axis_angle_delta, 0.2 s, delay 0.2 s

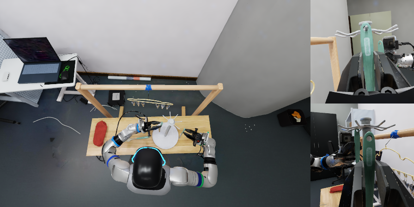R 222 -185 350, 32 87 37, 94 -34 -1, 15. L 248 -38 374, 12 -92 38, -99 -13 1, 15. Camera 62 -15 1161, 37 1 -93, 5 -100 1

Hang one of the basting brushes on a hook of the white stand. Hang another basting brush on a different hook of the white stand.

right position: 0.0 0.0 0.0; gripper: 0.0
left position: 0.5 0.0 -0.1; rotation: 0.20 -0.27 -0.94 3.0; gripper: 0.0
